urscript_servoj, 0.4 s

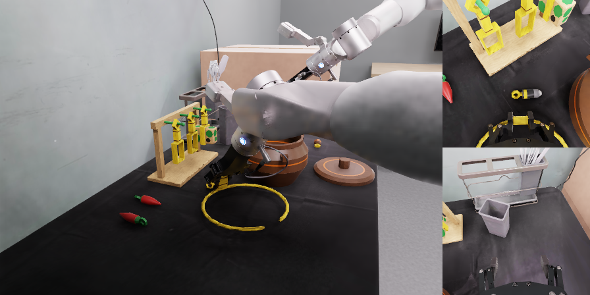R joints 91 48 -111 -109 119 -2 -66, 542 -216 161, 76 -14 -64, -16 -99 3, 70. L joints -53 41 68 -86 -69 43 10, 551 139 50, 54 -34 -77, -53 -85 1, 24. Camera 275 695 364, 42 -83 -37, -90 -44 -2
servoj([1.5839, 0.8364, -1.9342, -1.8947, 2.0770, -0.0360, -1.1503]) # right
rq_move(4) # right
servoj([-0.9206, 0.7196, 1.1937, -1.4957, -1.2071, 0.7559, 0.1802]) # left
rq_move(169) # left

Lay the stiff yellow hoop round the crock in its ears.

rq_move(0) # right
servoj([-0.9808, 0.7279, 1.0076, -1.6714, -1.5098, 0.9852, 0.5242]) # left
rq_move(255) # left
